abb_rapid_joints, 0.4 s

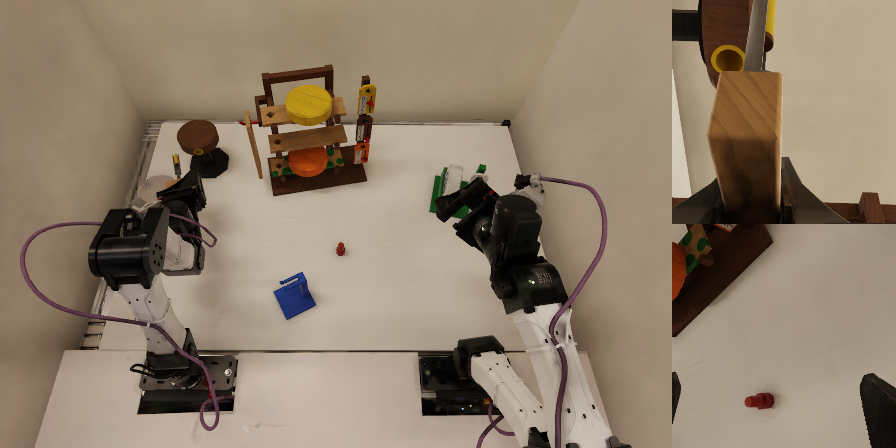R joints 8 42 51 -33 4 43, 266 -256 279, 90 6 -43, -23 -77 -59, 82. L joints 3 111 29 80 -15 -91, 456 344 145, 95 32 -2, 2 1 100, 15. Camera -166 -8 964, 50 -1 -86, 0 -100 1
T_ROB_R: MoveAbsJ [8.1,42.1,50.5,-33.5,4.1,42.9], vmax, fine, tool0;
T_ROB_R: g_MoveTo 82.4;
T_ROB_L: MoveAbsJ [3.4,111.0,29.3,80.0,-15.4,-90.7], vmax, fine, tool0;
T_ROB_L: g_MoveTo 14.7;

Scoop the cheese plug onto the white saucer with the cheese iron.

T_ROB_L: MoveAbsJ [8.5,110.3,26.3,79.1,-17.5,-91.7], vmax, fine, tool0;
T_ROB_L: g_MoveTo 0.0;
